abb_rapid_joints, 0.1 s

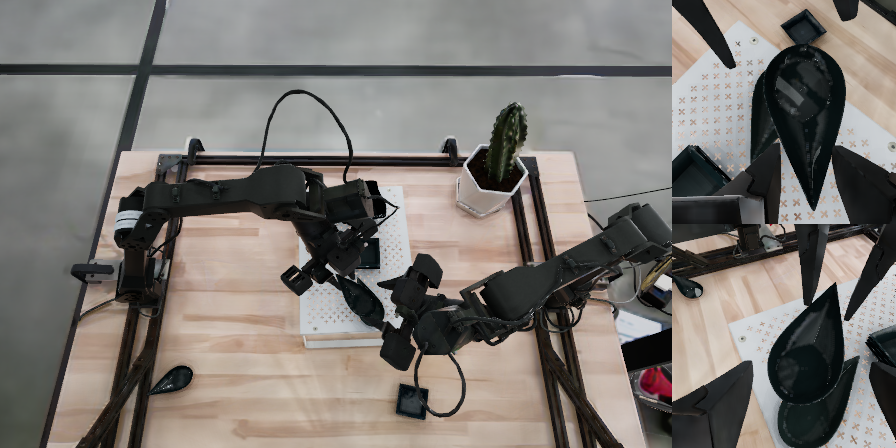R joints 26 89 76 -34 38 34, -83 -45 253, 32 76 -57, 92 -39 0, 61. L joints 5 113 114 -72 23 46, -39 14 243, -38 -36 -85, -69 73 0, 24. Camera -305 24 1040, 43 0 -90, 1 -100 0
T_ROB_R: MoveAbsJ [25.7,89.4,75.8,-33.6,37.7,33.5], vmax, fine, tool0;
T_ROB_R: g_MoveTo 61.0;
T_ROB_L: MoveAbsJ [4.9,112.7,114.1,-72.2,23.3,46.3], vmax, fine, tool0;
T_ROB_L: g_MoveTo 24.1;

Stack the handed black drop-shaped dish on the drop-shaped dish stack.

T_ROB_R: g_MoveTo 61.9;
T_ROB_L: g_MoveTo 17.5;
